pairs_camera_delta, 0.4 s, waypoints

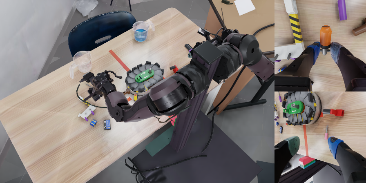R 261 -167 1218, -71 35 61, 65 0 76, 46. L -194 22 1240, -23 33 92, 73 -57 39, 17. Camera 1105, 0 -53 -85

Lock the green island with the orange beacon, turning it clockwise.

R: position x=-99 y=+28 z=-61 rotation rx=-12.9 ry=-12.2 rz=+14.0 grip=-15 | L: position x=+54 y=-21 z=-19 rotation rx=+6.9 ry=-7.3 rz=+23.0 grip=-17
